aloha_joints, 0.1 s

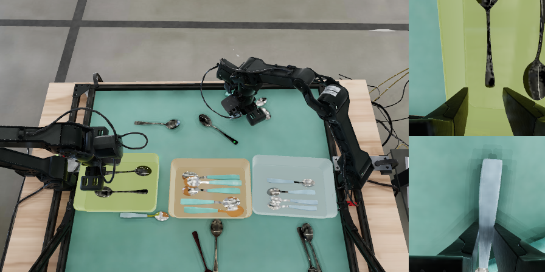R joints -40 128 96 -57 0 -69, 268 -136 13, 0 0 -100, 87 49 0, 11. L joints 6 61 42 -70 -7 6, 36 319 101, 12 -2 -99, -99 0 -12, 30. Camera -290 -16 1016, 42 2 -91, 0 -100 -2
[0.102, 1.063, 0.729, -1.215, -0.122, 0.104, 0.37, -0.695, 2.242, 1.672, -1.001, -0.006, -1.198, 0.14]

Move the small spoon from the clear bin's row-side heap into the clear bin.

[0.102, 1.063, 0.729, -1.215, -0.122, 0.104, 0.38, -0.695, 2.242, 1.672, -1.001, -0.006, -1.198, 0.00]
